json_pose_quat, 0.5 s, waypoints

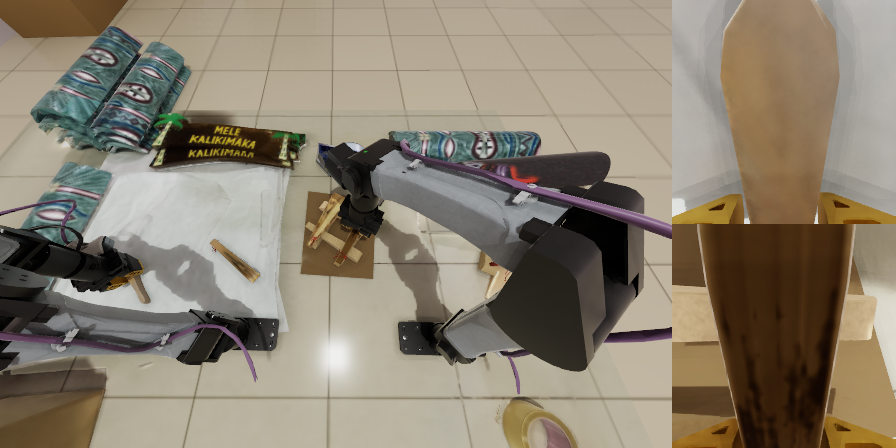R 258 -47 77, -4 -1 -100, -47 -88 2, 25. L 133 564 18, 0 0 -100, 69 -72 0, 25. Camera 60 6 563, 40 1 -92, 2 -100 0
{"right": {"position": [0.258, -0.047, 0.077], "rotation": [0.008, 0.970, -0.244, -0.017], "gripper": 0.025}, "left": {"position": [0.133, 0.564, 0.018], "rotation": [0.002, 0.927, 0.374, 0.000], "gripper": 0.025}}

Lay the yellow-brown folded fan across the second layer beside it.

{"right": {"position": [0.260, -0.044, 0.063], "rotation": [0.000, 0.965, -0.262, -0.020], "gripper": 0.019}, "left": {"position": [0.133, 0.565, 0.018], "gripper": 0.024}}
